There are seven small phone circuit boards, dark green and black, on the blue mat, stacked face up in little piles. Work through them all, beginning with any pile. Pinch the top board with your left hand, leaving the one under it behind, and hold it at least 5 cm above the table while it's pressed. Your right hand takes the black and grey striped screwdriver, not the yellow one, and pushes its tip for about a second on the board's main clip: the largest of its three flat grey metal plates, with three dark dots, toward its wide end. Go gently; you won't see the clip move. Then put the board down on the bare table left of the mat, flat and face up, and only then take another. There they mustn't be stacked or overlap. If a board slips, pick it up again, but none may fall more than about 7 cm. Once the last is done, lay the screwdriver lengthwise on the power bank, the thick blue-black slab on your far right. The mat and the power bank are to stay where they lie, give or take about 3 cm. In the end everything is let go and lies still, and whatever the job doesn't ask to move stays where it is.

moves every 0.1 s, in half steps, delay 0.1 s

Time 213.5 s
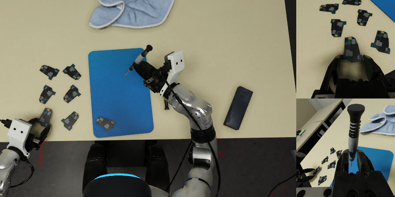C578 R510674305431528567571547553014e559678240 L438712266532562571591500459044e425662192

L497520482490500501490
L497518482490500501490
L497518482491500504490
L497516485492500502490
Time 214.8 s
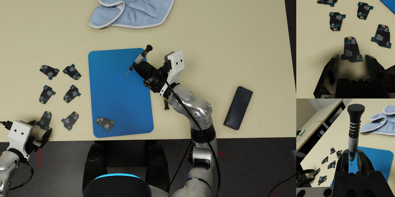C578 R510674305431528567571547553014e559678240 L437715264532565569591499459054e425661192

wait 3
L500498500
L501494498
L500486500
L502476501
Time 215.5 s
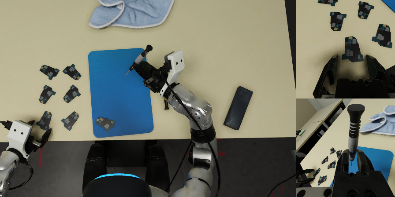C578 R510674305431528567571547553014e559678240 L437715263531566568591499459055e425661192

L524460507
L544450507
L568452509504498498505
L580462509504496498505
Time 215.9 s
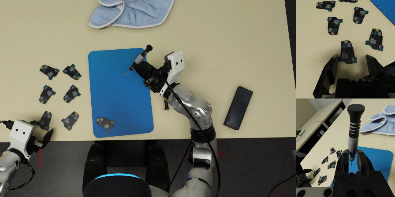C578 R510674305431528567571547553014e559678240 L441709263531567568591499459056e424658191

L579474506
L581484503501498498506
L585492500499498497505
L583498497
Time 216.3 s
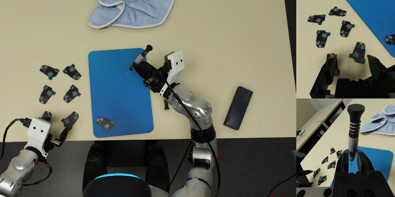C578 R510674305431528567571547553014e559678240 L454704266529565570592501460063e424657194

L583504492495498497506
L584510490492496498506
L581514487490496497500
L581528480488498497500
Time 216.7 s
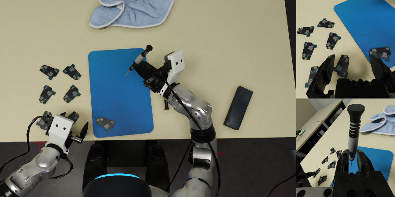C578 R510674305431528567571547553014e559678240 L467702269528562573592503462069e423662203

L576534477487500499500
L571530481488502500500
L552526481490502501500
L539526483492502502500
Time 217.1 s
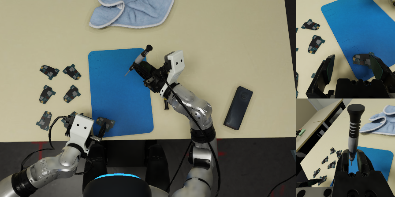C578 R510674305431528567571547553014e559678240 L480704268528564572593500463070e428675212

L529524489
L529518494
L522514499
L520510498
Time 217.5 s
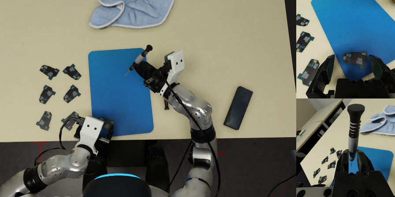C578 R510674305431528567571547553014e559678240 L485708266528566570593500463070e432681215

L516508500
L514508499
L509510501
L507510500
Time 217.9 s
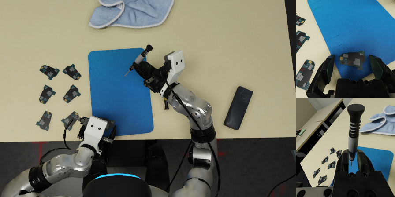C578 R510674305431528567571547553014e559678240 L486710266527567570593501463070e434683216

L508504498
L510500499
L510496499
L508496498
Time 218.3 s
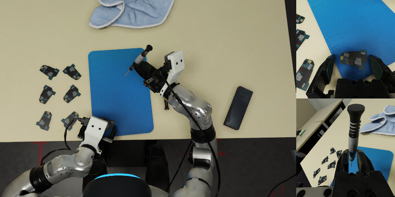C578 R510674305431528567571547553014e559678240 L486712267526567570593502463070e434683215

L508496498
L508496498
L508496498
L505496499
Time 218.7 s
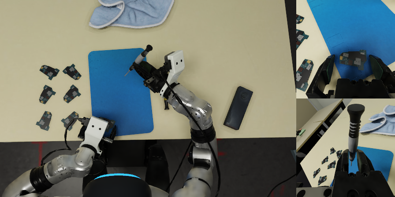C578 R510674305431528567571547553014e559678240 L486712266527567570593501463070e434684215

L504496500
hold
hold
hold
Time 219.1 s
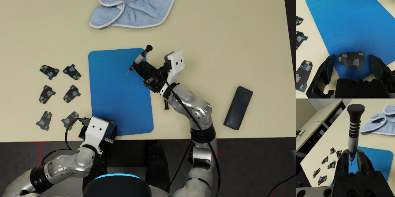C578 R510674305431528567571547553014e559678240 L487711266528566570593501463070e434684215

hold
L501506498500498500500
L498510499
L498516499
L494516503
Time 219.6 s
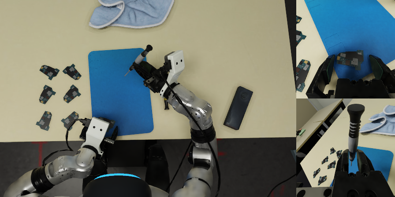C578 R510674305431528567571547553014e559678240 L488712266528566570593500463070e435684215

L496516502502498501494
L496512502500498500494
L497508501500498500493
L496506500
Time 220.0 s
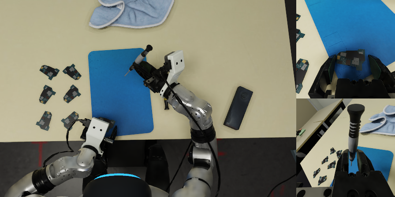C578 R510674305431528567571547553014e559678240 L488714266528565570593500463064e435685213

L496506500
L497506501
L498506499
L497506498
L498506499499500502482
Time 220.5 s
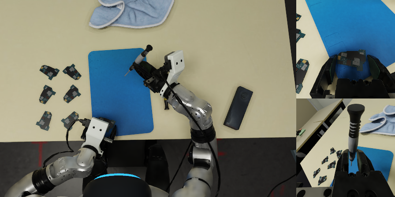C578 R510674305431528567571547553014e559678240 L488714266528565571593500464062e435685213

L498506499499500502482
L498506499499500502486
L498504499499500502486
L498504499499500502486
L498504499
L497504498
L499490506
L499476513
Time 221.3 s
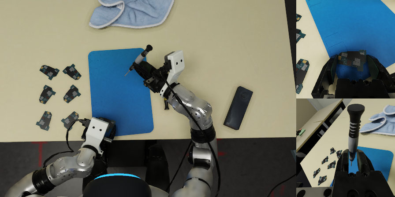C578 R510674305431528567571547553014e559678240 L487714267528565571593500464058e435684214

R472502489 L502464533497510501490
R444504477 L505458547498520499490
R444504477 L502474536498518499490
R450516474 L503482539497524498490
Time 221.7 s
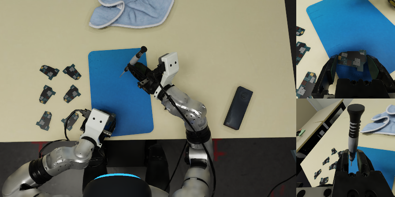C578 R505674303432528568571547552014e556680240 L488708273531565569590502457058e434682221

R453528473 L505478551498530499490
R461524475 L503472571500536500490
R481514489 L504476569498536499490
R496508495 L494486550500522500490
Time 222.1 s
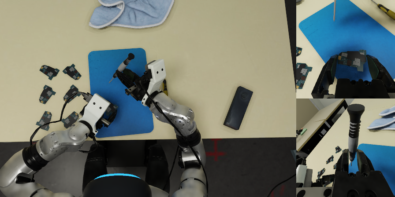C578 R498676300431528567571547553014e552683238 L490705281545566560580499440058e433676228

R496508495 L493490544502520501490
R496506495 L496486544502520501490
R495506497 L498480552504520500490
R497506498 L496482539503512499490
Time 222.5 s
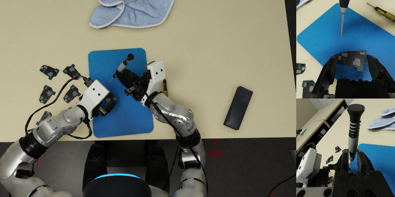C578 R497677299431528567571547553014e552683238 L490704288554567551570498429058e434672234

R498504499 L498484531503510499490
L499478530505510499490
L501476531505510499490
L499478530505508499490
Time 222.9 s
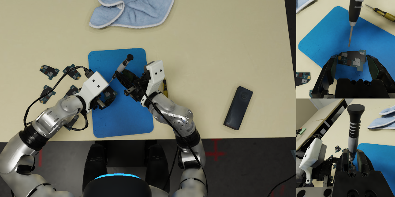C578 R497677299431528567571547553014e552683238 L490703292557568546565498424058e435670237

L500478528505508499490
L500476528506508497490
L500474528506508497490
L499476522506504497490
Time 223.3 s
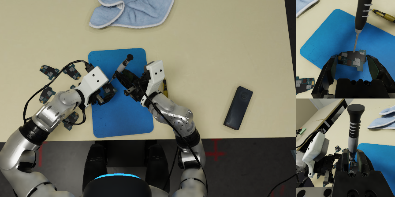C578 R497677299431528567571547553014e552683238 L490702294560568543560497420058e436668239

L500480516505502499490
L502480513505500499490
L501480514508498498490
L499480513506498497490
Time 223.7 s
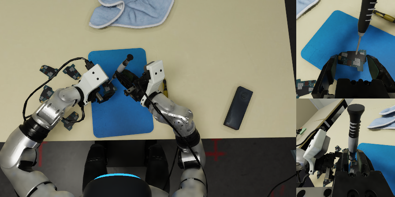C578 R497677299431528567571547553014e552683238 L490702295561568541558497419058e437668240

L499480513506498497490
L500482512505498499490
L499486509
L500492504
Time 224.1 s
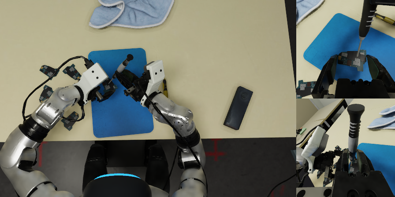C578 R497677299431528567571547553014e552683238 L491701296561567543559498419058e437667240

hold
hold
hold
hold
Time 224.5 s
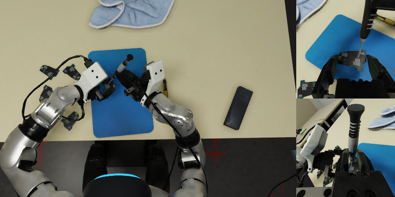C578 R497677299431528567571547553014e552684238 L490700297561566544559499419058e437667240

R499508497
R496514495
R496516495
R496508495
R498508496
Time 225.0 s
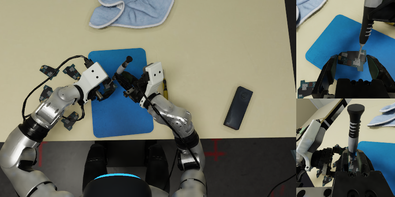C578 R497679299431529567571547552014e552684237 L490700297561566544559499419058e437667241

R497508498
R498510499
R500510500
R500508500
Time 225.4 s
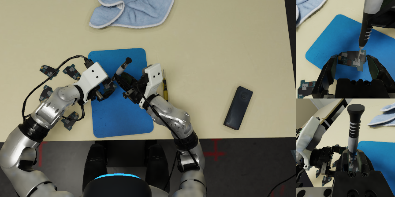C578 R496681298431527567570547553014e552685236 L490700297561566544559499419058e437667241

R502508501
R503508499
R503508499
R503508499
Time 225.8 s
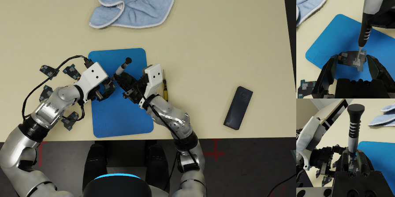C578 R496681298431527567570548553014e552685236 L490700297561567544559499419058e437667241

R503508499
R503506499
R503506499
R501506498
R501506498
R500504500
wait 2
R505480503
R510460506
R536454518 L478498499501496498490
R555452529501498505490 L456502496500490500490
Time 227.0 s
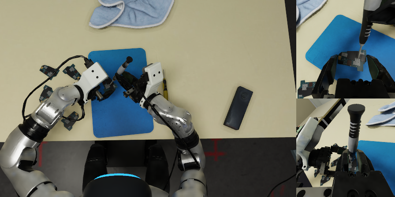C578 R498680299433531567573545552014e553684237 L490699297561566544559499420058e437667240

R546458529501498510490 L457506494497490501490
R533464523503498511490 L450508490497488501490
R525468517505498512490 L433508489497482501490
R530468520506498510490 L420510486497480501490
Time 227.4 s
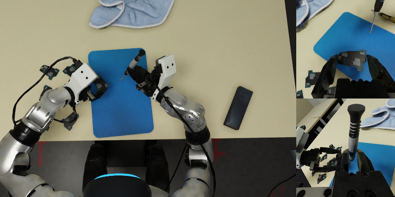C578 R507678303433533567573546551014e557680239 L482699297558565549565500424058e433666236

R519468515507498508490 L424506488498480499490
R506470510507500508490 L423506490498480499490
R497470505507500508490 L421508489497480501490
R497470505508500509490 L420508491498478499490
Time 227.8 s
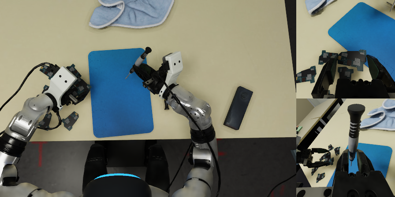C578 R510678304433533566573547551014e559678239 L468700295551565556574500432058e428664228

R497470505507498508490 L415510491498478499490
R495470504508498509490 L415510491498478499490
R497476505506500506490 L415510491497478501490
R498486503 L411514490497476501490
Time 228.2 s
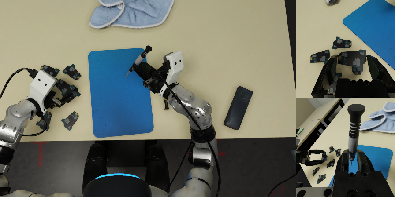C578 R510675305432530567571547552014e559678240 L454701293544565562581500442058e425661222

R497492501 L412516489497476501490
R498496499 L411516490497476501490
R498496499 L411518490497476501490
L410520488497476501490
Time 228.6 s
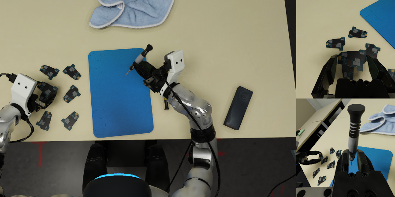C578 R510675305432529567571547552014e559678240 L441703292537565567588499453058e423659218

L409528485497478501490
L416528486497480501490
L425530487496482502490
L436532484494486503490
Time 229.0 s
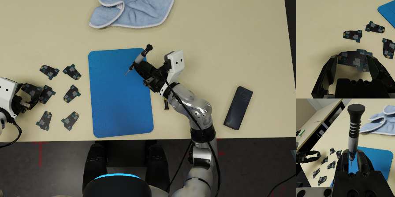C578 R510674305432529567571547552014e559678240 L428705292530563572593498463058e423661216

L452536484493492505490
L461538484491494504490
L468540484491496504490
L473538482491498504490
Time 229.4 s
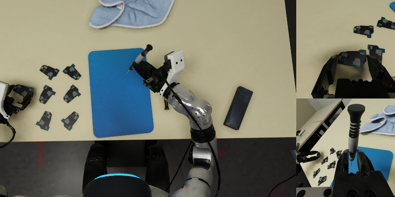C578 R510674305432529567571547552014e559678240 L422708292527563573594498467058e424663217

L474536481493498505490
L480528482493498505490
L484528484491498504490
L488532484492498502490
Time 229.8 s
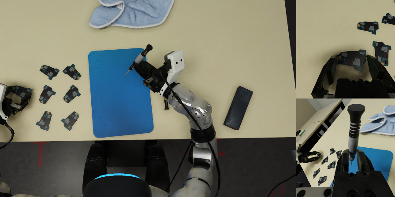C578 R510674305432529567571547552014e559678240 L420711291526562574594499467058e425665218

L488530484492498502490
L489526482491498504490
L489526482491498504490
L491524483491500504490
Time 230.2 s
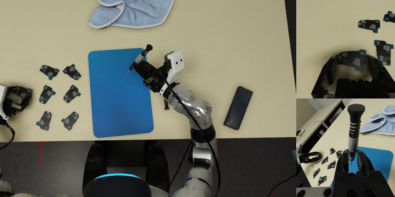C578 R510674305432529567571547552014e559678240 L419712291526562574594499467058e425666218

L490522485492498502490
L488518484491498504490
L491518483492498502490
L490518485492498502490
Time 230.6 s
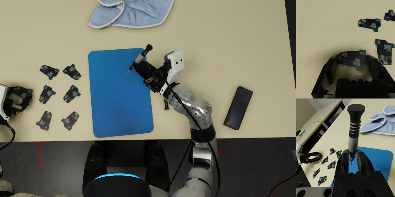C578 R510674305432529567571547552014e559678240 L419713291526563573594499467058e425667219

L490516485492498502490
L492514486492498502490
L494510490495500501490
L499506495
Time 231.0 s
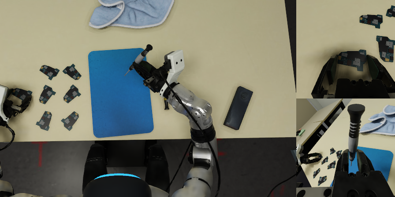C578 R510674305432529567571547552014e559678240 L418715290525565572595499468058e425667218

L498506496
L499504497
L499504497
hold
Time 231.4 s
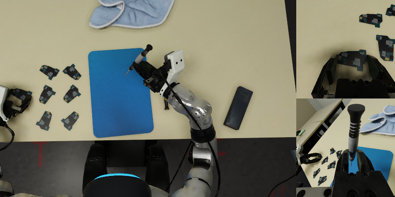C578 R510674305432529567571547552014e559678240 L418715290526565572594499467058e425667218

hold
hold
R517500494504488489490 L501502498498500499514
R536498489508476477490 L501502498498500499513
R551508488510470467490 L501500498498500499510
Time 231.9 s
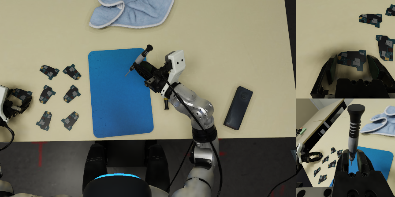C578 R511673304429529565570544556014e561676240 L419715290526565571594499467064e425667218

R552516486508470466490 L498496499
R552520486507470467490 L498488499
R554518487509470468490 L497480498
R555518488510470467490 L497458498
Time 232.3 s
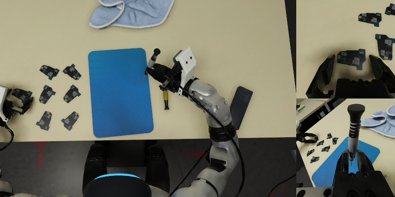C578 R520674301424539552564527572014e570667239 L418715289526566570594498467070e425666218

R558520487513470466490 L498438499
R560520488513470466490 L495422485507500500508
R559518490513470466490 L494420471508500498508
R561518491513472466490 L494430471511500497509
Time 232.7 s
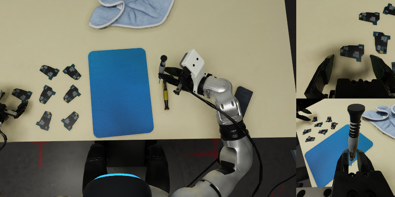C578 R528676299423549542554513583014e574660238 L416709285524569568595499468073e423660215

R563520490511472465490 L503432488517502494505
R564520488512470463490 L505448507517502494500
R566518489512470463490 L507456520516502496500
R566520489514470464490 L507468525514502496500
